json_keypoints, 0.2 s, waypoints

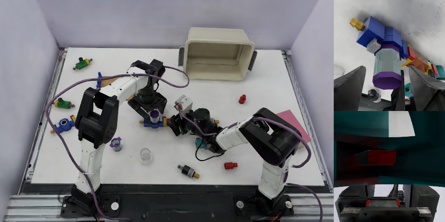R 332 7 48, 65 67 -36, -72 70 0, 51. L 337 87 69, 0 0 -100, 71 -70 0, 62. Camera -184 49 954, 52 -1 -85, -1 -100 1
{"right": {"points": [254.2, -73.6, 90.4, 357.8, -17.9, 47.5, 306.7, 31.7, 47.7]}, "left": {"points": [337.6, 86.5, 189.0, 366.5, 58.1, 68.9, 308.2, 115.7, 69.2]}}

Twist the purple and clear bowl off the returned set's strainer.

{"right": {"points": [254.2, -73.6, 90.4, 343.2, -3.7, 47.6, 321.3, 17.5, 47.6]}, "left": {"points": [337.6, 86.5, 189.0, 352.2, 72.2, 69.0, 322.5, 101.6, 69.1]}}
